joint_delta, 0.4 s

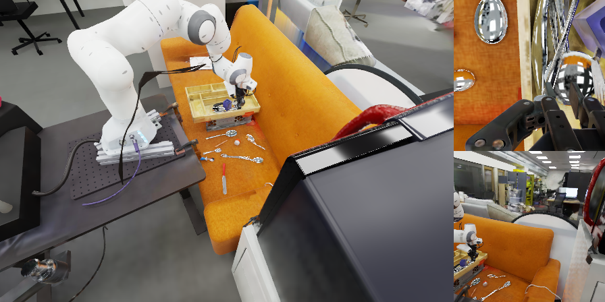R joints 16 73 0 -83 2 153 27, 609 192 149, -6 2 -100, 23 97 0, 21. Camera 78 -663 1038, 27 52 -81, 89 -46 0

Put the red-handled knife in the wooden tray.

R500497499498496497507501
